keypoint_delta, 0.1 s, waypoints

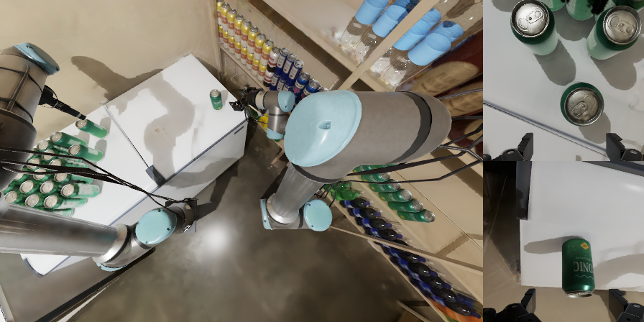R -20 612 512, -69 54 48, -57 0 -82, 82. L -775 589 384, 1 100 0, -90 1 45, 79. Camera 757, 2 97 26, 100 -2 0

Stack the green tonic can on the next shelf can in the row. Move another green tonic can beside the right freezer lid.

R446512518502500504498500496 L473519492496499502504500498
